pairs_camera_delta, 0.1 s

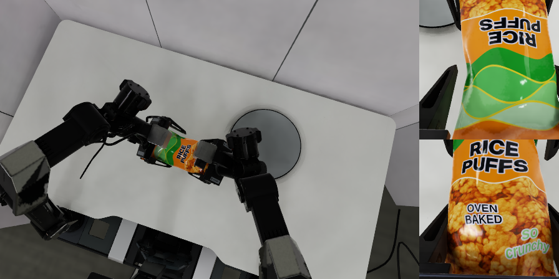R -30 48 715, -73 -13 67, 35 -91 21, 85. L -94 24 713, 72 40 57, -37 91 -18, 95. Camera 844, 0 -19 -98

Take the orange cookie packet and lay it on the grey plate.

R: grip=-4 | L: position x=+0 y=+0 z=+0 rotation rx=+0.0 ry=-0.5 rz=+0.1 grip=+2
